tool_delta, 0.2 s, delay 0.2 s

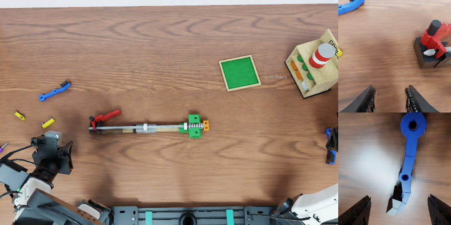R 474 851 185, -12 99 -7, 99 12 0, 54. L -348 838 196, 14 58 81, 99 -2 -15, 25. Camera 905, -3 94 33, 100 4 0

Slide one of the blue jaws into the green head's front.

R502504498498501498501 L500500500500500500501
